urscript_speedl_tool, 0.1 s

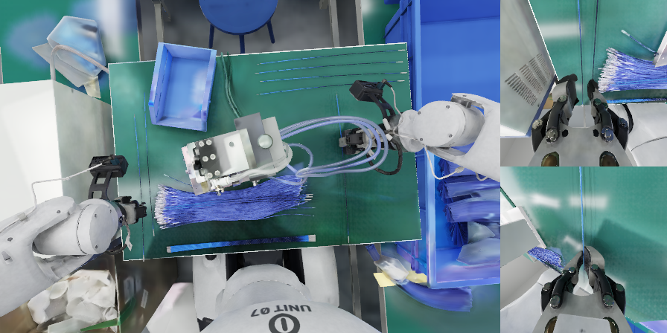R 224 728 60, -50 86 -4, 86 50 6, 2. L -271 708 -97, 2 100 1, 100 -2 5, 17. Camera 750, 0 100 0, 100 0 0

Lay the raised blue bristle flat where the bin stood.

speedl(in_tool([0.000, 0.000, 0.000, 0.00, 0.00, 0.00]), a=5) # right
rq_move(255) # right
speedl(in_tool([0.000, -0.002, 0.015, 0.03, -0.01, 0.03]), a=5) # left
rq_move(217) # left
